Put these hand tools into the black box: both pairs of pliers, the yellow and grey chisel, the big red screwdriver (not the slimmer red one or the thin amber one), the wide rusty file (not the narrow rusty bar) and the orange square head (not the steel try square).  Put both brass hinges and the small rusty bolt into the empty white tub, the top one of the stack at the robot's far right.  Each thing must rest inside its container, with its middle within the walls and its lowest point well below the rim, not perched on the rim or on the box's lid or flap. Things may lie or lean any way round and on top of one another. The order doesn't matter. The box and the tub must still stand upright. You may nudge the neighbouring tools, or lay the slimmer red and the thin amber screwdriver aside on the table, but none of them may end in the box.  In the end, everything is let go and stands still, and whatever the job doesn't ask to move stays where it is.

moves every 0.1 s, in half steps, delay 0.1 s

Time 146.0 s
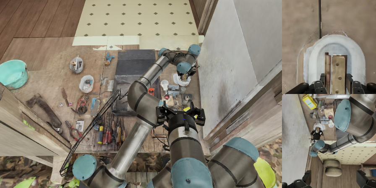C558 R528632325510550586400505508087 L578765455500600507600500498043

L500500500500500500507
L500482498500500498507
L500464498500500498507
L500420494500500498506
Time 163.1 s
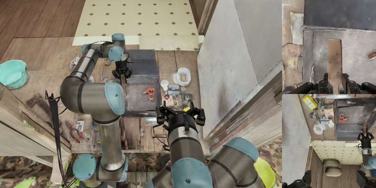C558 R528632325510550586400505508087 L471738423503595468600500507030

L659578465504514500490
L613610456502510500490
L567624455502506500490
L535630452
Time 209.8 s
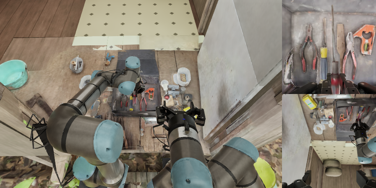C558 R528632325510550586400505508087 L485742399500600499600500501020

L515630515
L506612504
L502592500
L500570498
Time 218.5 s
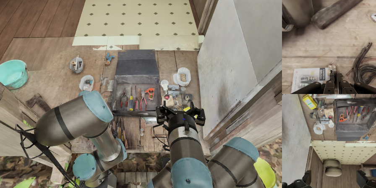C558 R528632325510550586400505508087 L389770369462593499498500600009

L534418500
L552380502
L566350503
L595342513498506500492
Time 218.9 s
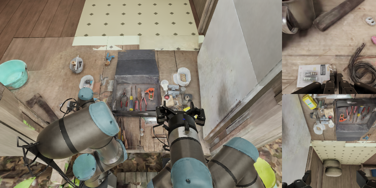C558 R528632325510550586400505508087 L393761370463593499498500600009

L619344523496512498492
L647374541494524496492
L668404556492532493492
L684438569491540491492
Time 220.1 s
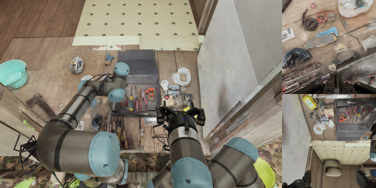C558 R528632325510550586400505508087 L454737395473596506543507590009

L702502591493552491492
L702502591495552492492
L702504591495552492492
L702504591495552492492
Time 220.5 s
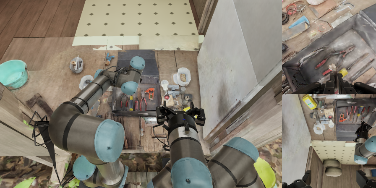C558 R528632325510550586400505508087 L478737407478597509562507578009

L702504591497552492492
L702504591496552494492
L702504591498552494492
L700504591498552494492
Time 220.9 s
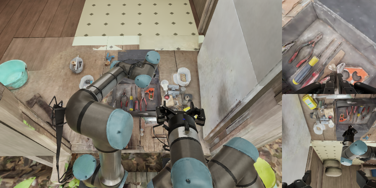C558 R528632325510550586400505508087 L499737416483598511576506565009

L700504591498554494492
L700504591500554494492
L700504591500554496492
L702504591502554496492
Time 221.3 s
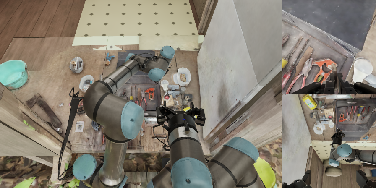C558 R528632325510550586400505508087 L523737428488598514588504547009

L702504591502552496492
L700504591502552496492
L700504591502552496492
L696518590504552496492
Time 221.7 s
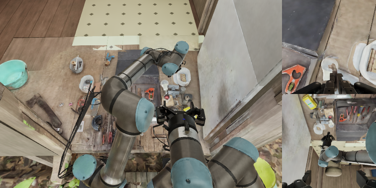C558 R528632325510550586400505508087 L547737439493598517596502527009

L690534590504550498492
L659566582504542498492
L629596573504534498492
L586612558502524500492
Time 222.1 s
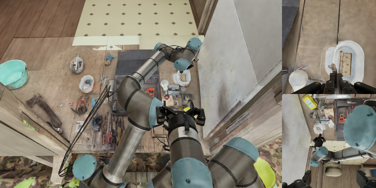C558 R528632325510550586400505508087 L569740451498598520600500507009

L553620544502514500492
L530608532500508500492
L516594523
L509574517
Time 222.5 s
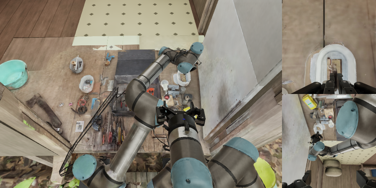C558 R528632325510550586400505508087 L577753457500598521600500499009

L503558512
L501538508
L500524504
L500514502
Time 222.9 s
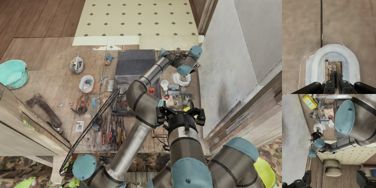C558 R528632325510550586400505508087 L578760458500598520600500499009

L500510500
L500508500
L500508500
L500506498
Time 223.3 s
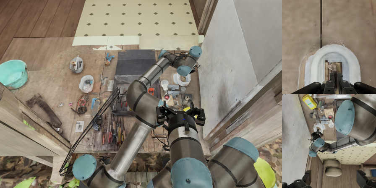C558 R528632325510550586400505508087 L578761458500598521600500499009

L500504498
L500502500
hold
hold
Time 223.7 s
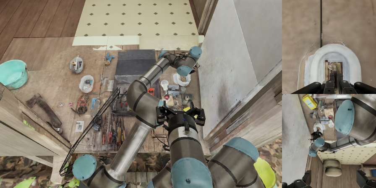C558 R528632325510550586400505508087 L578762458500598520600500499009

hold
hold
hold
L500498500500500500514
L500498500500500500513
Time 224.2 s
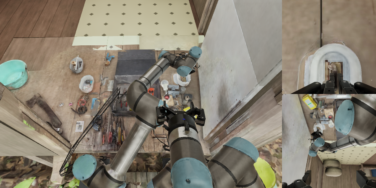C558 R528632325510550586400505508087 L578762458500598520600500499009

L500482496500500500513
L500468494500500500513
L497430482500500500509
L496390470
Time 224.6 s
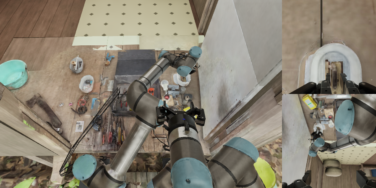C558 R528632325510550586400505508087 L578761458500598520600500499022

L481366436
L465354407
L450364384
L441378369
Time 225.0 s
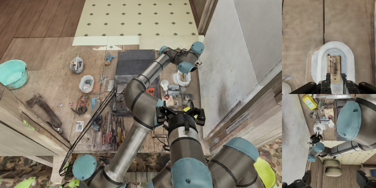C558 R528632325510550586400505508087 L576747452500598520600500498022

L446406386
L453430404
L469454434
L481472461
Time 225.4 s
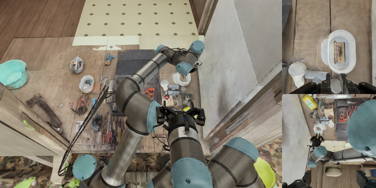C558 R528632325510550586400505508087 L570735438500598520600500498022

L490484477
L495492490
L496496494
L498496496
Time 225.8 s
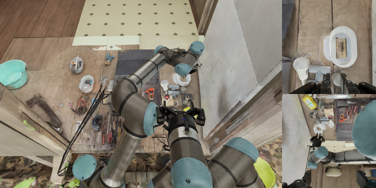C558 R528632325510550586400505508087 L568732435500598520600500498022

hold
hold
hold
hold
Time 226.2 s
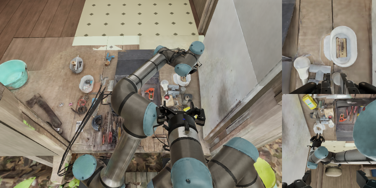C558 R528632325510550586400505508087 L568732434500598520600500499022

hold
hold
hold
hold
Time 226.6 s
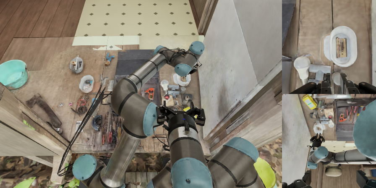C558 R528632325510550586400505508087 L568732434500598520600500499022

hold
hold
hold
hold
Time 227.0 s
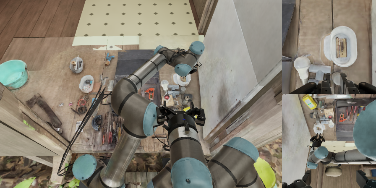C558 R528632325510550586400505508087 L568732434500598520600500499022

hold
hold
hold
hold
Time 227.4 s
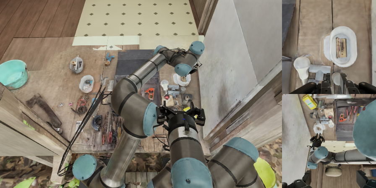C558 R528632325510550586400505508087 L568732434500598520600500499022

done
